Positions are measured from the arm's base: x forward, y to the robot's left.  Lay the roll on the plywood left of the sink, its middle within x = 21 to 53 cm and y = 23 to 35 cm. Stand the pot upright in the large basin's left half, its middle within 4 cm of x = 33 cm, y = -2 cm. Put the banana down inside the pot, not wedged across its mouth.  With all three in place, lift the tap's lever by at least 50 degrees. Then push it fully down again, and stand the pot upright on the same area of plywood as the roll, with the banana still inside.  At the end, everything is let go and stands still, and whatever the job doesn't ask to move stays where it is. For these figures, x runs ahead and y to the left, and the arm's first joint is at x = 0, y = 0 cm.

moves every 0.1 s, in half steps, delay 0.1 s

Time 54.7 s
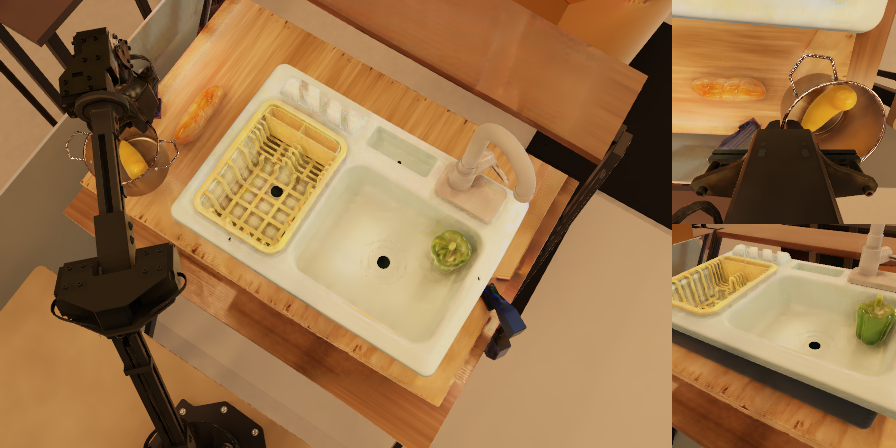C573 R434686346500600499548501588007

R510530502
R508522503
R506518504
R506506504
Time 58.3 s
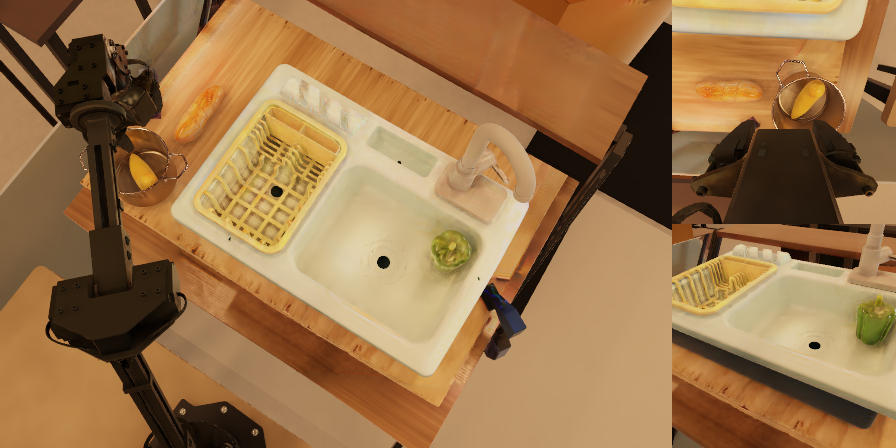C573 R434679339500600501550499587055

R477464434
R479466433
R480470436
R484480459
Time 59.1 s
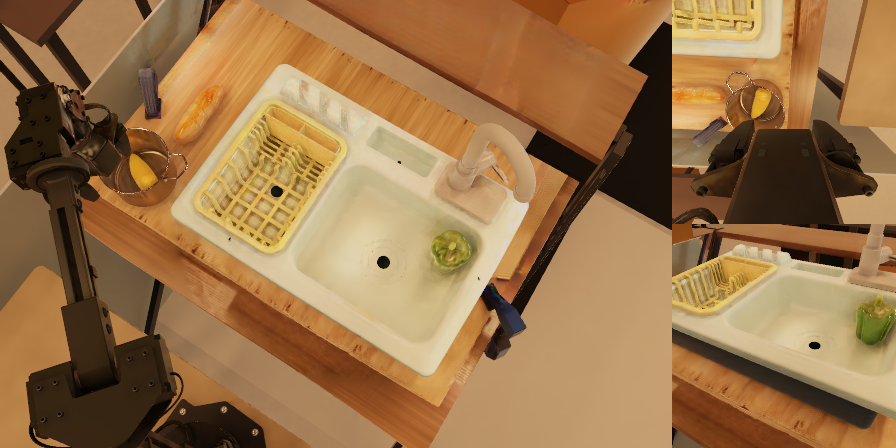C573 R429670321499600502549499587055

R492490477
R493492479
R494494481
R494494481497498499500
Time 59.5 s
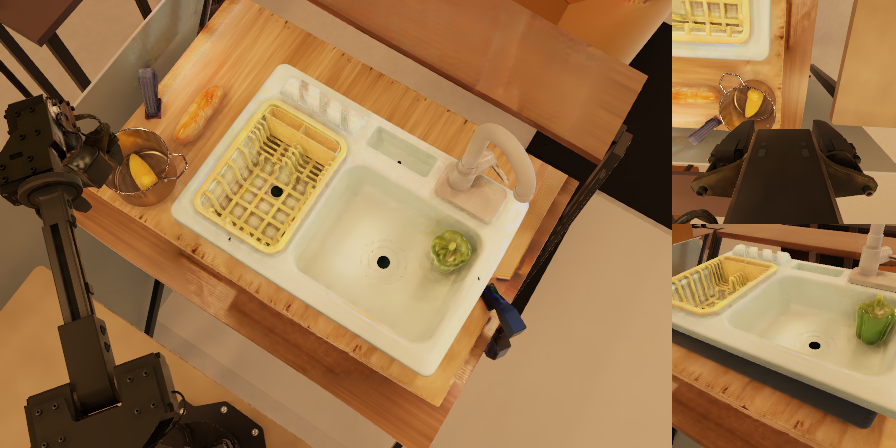C573 R428669318499600502549499587055

R494494481
R493494484
R492498486
R494500492
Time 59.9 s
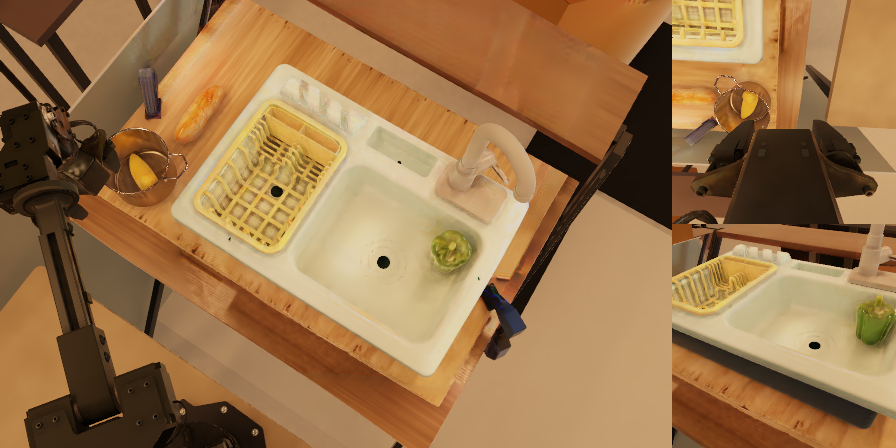C573 R428667316499600501549499587055

R495500494
R496500495
R496500495
R496500495
R496500495
hold
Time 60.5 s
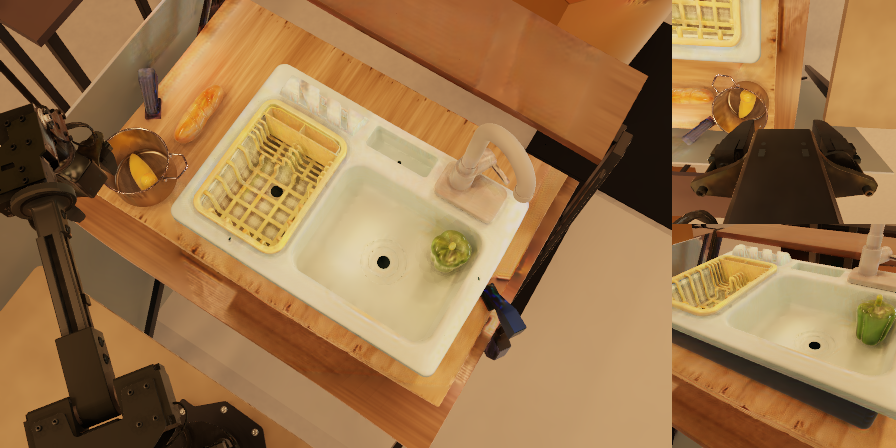C573 R428667315500600501548499587055

hold
hold
hold
hold
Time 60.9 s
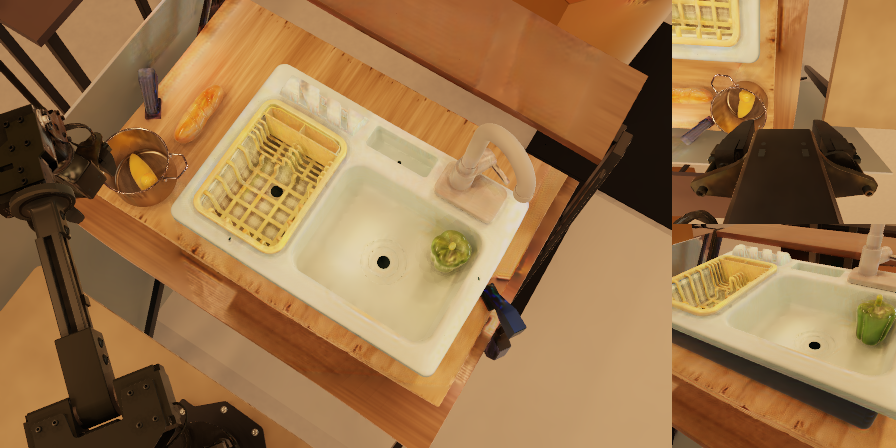C573 R427667315500600501548499588055

hold
hold
hold
hold
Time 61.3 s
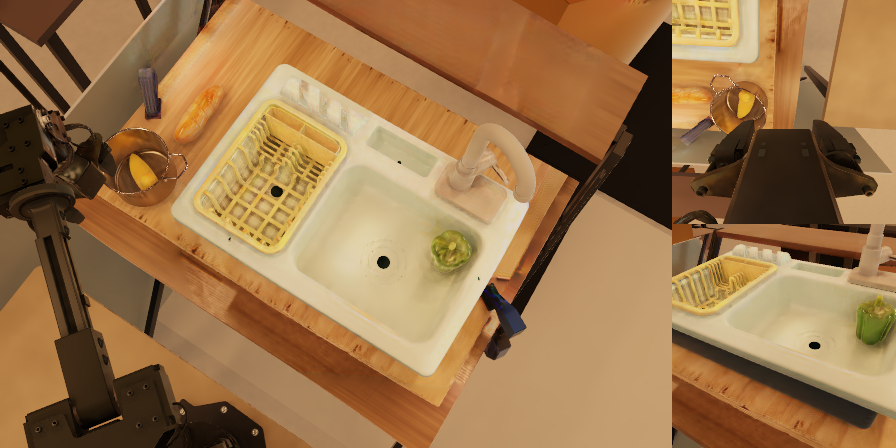C573 R427668315500600501548499588055

hold
hold
hold
hold
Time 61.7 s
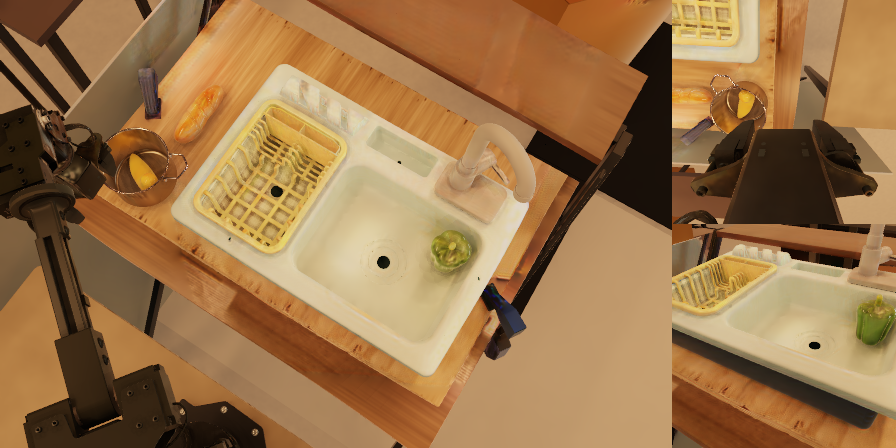C573 R427668315500600501548499588055

done
